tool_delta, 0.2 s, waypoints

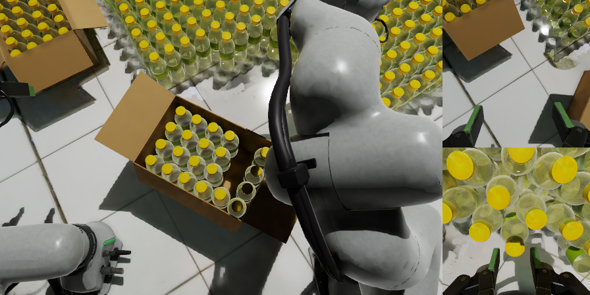R 296 730 524, 1 100 0, 88 -1 -48, 45. L -486 555 297, 3 90 44, 100 -4 1, 90. Camera 925, -3 96 28, 100 3 0

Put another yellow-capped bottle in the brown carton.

R498500499500499500501
